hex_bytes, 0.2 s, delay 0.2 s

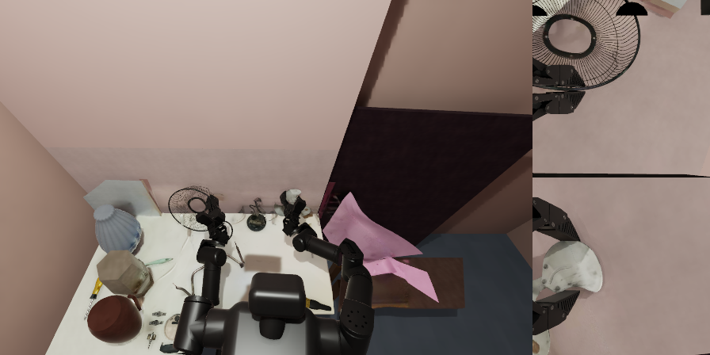R 166 1103 805, 6 26 96, 92 36 -15, 80. L -277 1027 725, -32 16 93, 79 -49 36, 7. Camera 1256, 1 76 65, 100 -2 0

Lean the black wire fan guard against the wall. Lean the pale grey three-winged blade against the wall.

8008058017F380E80319E7E67EA8418137F97F0FFF
